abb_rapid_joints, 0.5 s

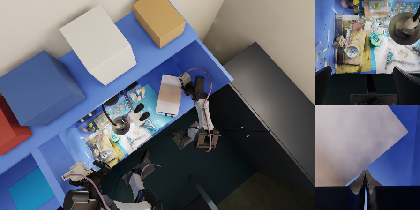R joints -38 78 52 -29 -26 -33, 289 -384 123, 68 3 -74, 5 -100 0, 0. L joints 28 68 111 -87 21 18, 206 282 399, 77 -1 -64, 0 -100 1, 87. Camera 167 -63 1139, 13 -10 -99, -59 -81 0
T_ROB_R: MoveAbsJ [-38.1,78.1,51.9,-29.0,-26.2,-32.8], vmax, fine, tool0;
T_ROB_R: g_MoveTo 0.0;
T_ROB_L: MoveAbsJ [28.1,67.9,111.3,-86.7,21.4,18.4], vmax, fine, tool0;
T_ROB_L: g_MoveTo 87.0;

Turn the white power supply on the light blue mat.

T_ROB_R: MoveAbsJ [-29.0,87.9,61.8,-26.7,-25.2,-28.3], vmax, fine, tool0;
